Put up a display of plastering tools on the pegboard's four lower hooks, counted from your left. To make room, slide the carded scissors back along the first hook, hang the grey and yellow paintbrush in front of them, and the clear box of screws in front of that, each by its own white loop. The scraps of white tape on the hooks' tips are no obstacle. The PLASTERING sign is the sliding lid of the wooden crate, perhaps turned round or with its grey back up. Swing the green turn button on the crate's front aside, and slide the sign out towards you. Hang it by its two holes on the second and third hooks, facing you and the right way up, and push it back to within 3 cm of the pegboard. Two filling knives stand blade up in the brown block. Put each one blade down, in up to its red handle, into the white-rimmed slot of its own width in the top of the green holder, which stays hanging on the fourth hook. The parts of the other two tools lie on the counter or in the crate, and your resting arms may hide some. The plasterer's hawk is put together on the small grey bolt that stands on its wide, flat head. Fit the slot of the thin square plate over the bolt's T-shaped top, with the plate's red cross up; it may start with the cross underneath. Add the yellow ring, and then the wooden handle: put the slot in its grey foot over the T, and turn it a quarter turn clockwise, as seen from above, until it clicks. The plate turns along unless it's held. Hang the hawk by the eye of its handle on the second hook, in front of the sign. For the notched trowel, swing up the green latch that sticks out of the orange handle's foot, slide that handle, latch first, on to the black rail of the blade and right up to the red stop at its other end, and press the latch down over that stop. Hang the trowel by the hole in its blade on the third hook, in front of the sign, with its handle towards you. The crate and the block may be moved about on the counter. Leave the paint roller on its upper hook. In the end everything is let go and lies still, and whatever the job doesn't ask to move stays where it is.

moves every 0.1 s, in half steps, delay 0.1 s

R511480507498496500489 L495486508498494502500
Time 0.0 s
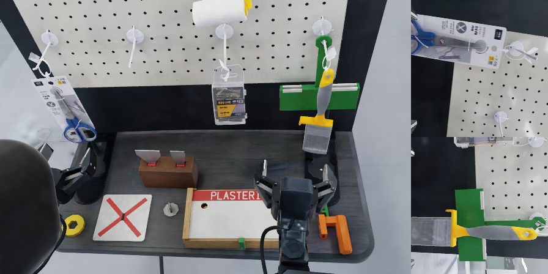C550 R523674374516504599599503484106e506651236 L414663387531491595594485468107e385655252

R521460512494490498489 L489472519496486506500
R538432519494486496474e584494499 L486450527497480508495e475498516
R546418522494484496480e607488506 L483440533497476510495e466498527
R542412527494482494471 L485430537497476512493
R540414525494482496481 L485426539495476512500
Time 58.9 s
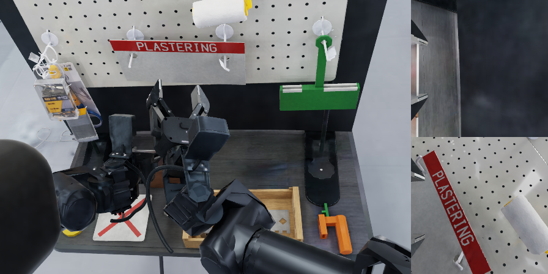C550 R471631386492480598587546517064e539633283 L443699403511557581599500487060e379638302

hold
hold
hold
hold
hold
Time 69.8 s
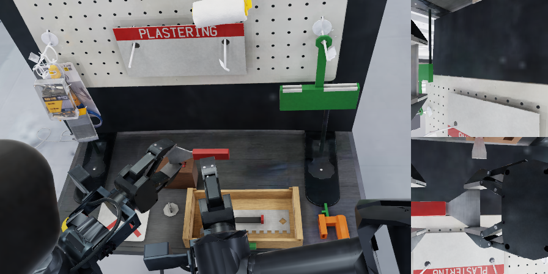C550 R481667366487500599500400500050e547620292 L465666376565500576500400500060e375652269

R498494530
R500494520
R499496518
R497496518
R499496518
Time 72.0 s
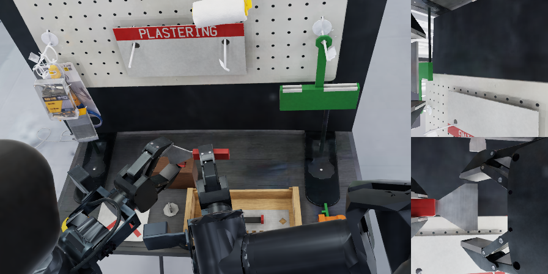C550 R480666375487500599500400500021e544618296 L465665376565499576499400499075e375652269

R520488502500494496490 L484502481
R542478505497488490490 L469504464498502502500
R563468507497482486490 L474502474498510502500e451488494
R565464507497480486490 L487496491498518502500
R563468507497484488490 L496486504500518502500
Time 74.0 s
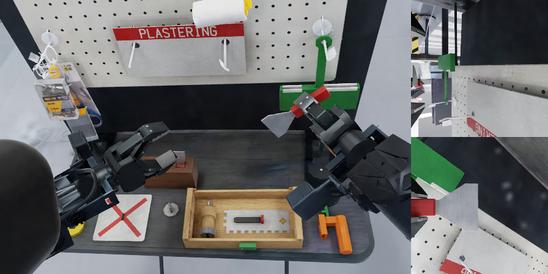C550 R528643381467522592446416500021e576577272 L466658377584500554500400500079e366645284

R543474511509512467490 L498504502
R547472510511510467490 L498504500
R547474510509510465490
R549474512509512465490
R549472512511512465490
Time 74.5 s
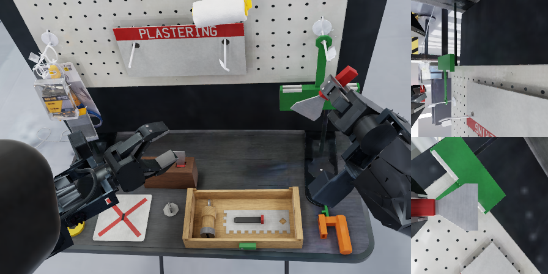C550 R540637384484521596423437501021e576576270 L466658378584500554500400500079e366645284

R547476510509512465490
R545478514509512467490
R544478519510510469490e498500506
R532488530506506477490e493504519
R523500536503506486490
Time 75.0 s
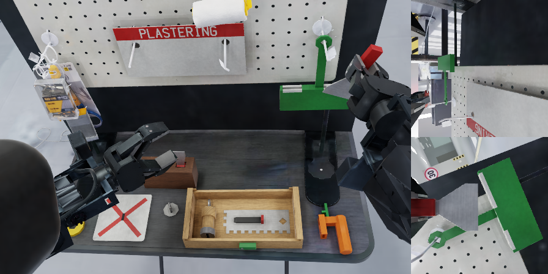C550 R552630388499515599408461505021e576574272 L466658377584500554500400500079e366645284

R513502537501504490490
R506504524
R503504518
R499506518
R497506518
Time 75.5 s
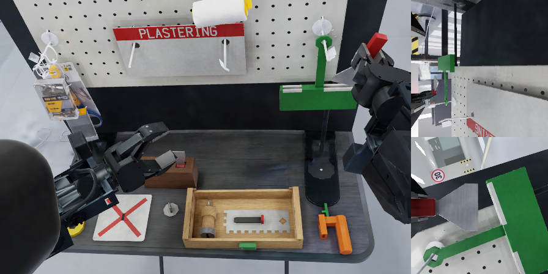C550 R555630394503514599406466508021e574574277 L466658377584500554500400500079e366645284

R497506516
R499506514
R499506514
R499506514
R499504510
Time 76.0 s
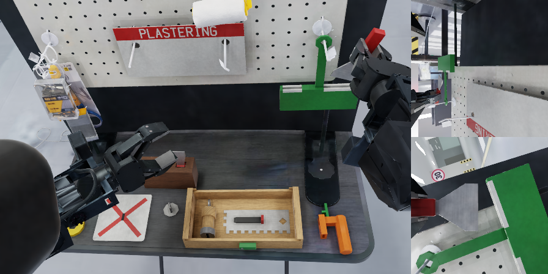C550 R556631399503514599406466507021e572575281 L466658377584500554500400500079e366645284

R498502504
R498504500
R496504500
R496504500
hold
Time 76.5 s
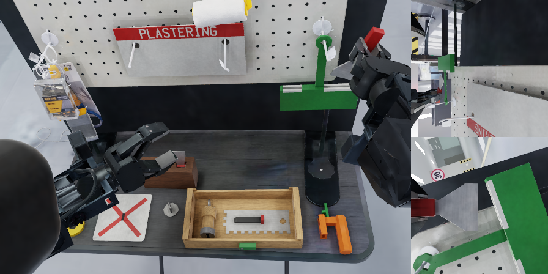C550 R556631400503514599406467507021e571575282 L466658377584500554500400500079e366645284

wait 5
R496500498502498498490
R492500499504498498490
R492510499
R496522498
R498522498
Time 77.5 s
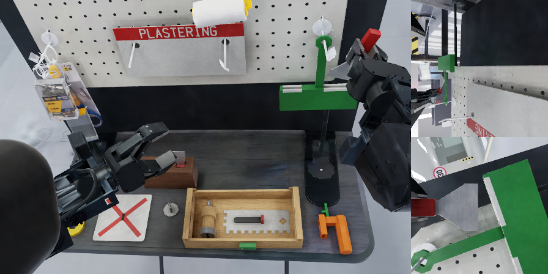C550 R554632400502512599406467506021e571576283 L466658377584500554500400500079e366645284

R500520500498500496490
R496516502495502490490
R492512503493502487490
R488510503495500484490
R488506503497500482490
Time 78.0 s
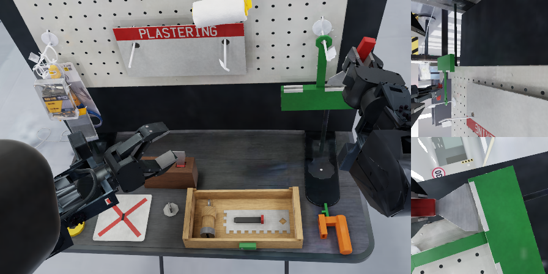C550 R554636400504515599404472508021e569576286 L466658377584500554500400500079e366645284

R488508503495500482490
R488506503495500482490
R488504503497500482490
R492504503497500486490
R496502502497500492490
